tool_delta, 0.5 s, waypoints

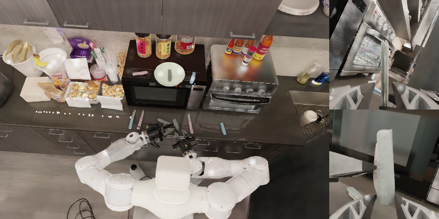R 114 1115 492, -33 9 94, 92 -19 34, 20. L 81 1092 505, 92 -19 34, 23 -42 -88, 19. Camera 1216, 2 87 50, 100 -2 0

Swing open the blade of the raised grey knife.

R500500500500500500480 L500503499500500500481
